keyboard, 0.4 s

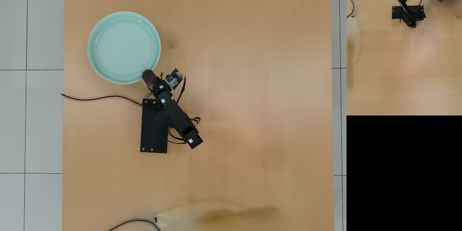R -77 634 109, -41 71 57, 44 70 -56, 5. Camera 706, -3 100 2, 100 3 0

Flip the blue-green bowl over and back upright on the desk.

> f40 s15 k9 q4 l6 x5
